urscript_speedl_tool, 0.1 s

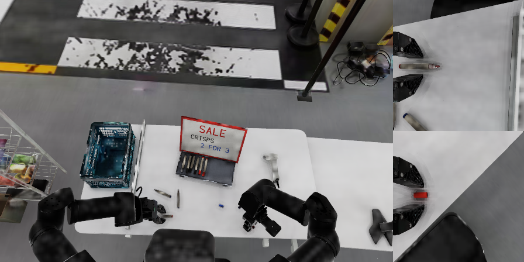R 286 1365 235, 12 98 -13, -73 0 -69, 29. L -144 1362 274, 35 94 -1, 0 1 100, 29. Camera 1380, 1 88 48, 100 -2 0

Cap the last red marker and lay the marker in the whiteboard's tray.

speedl(in_tool([0.000, 0.000, 0.000, 0.00, 0.00, 0.00]), a=5) # right
rq_move(186) # right
speedl(in_tool([0.000, 0.000, 0.000, 0.00, 0.00, 0.00]), a=5) # left
rq_move(186) # left
